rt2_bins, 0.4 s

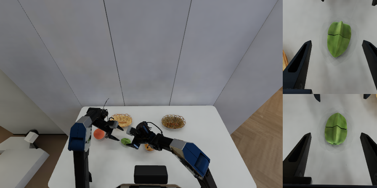R 291 115 104, 24 73 -64, 95 -31 0, 71. L 324 187 99, -16 -75 -64, -98 21 0, 71. Camera -47 11 863, 70 4 -71, 3 -100 -3

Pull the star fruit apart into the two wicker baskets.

0 130 136 96 128 127 122 71 125 120 101 128 128 128 71
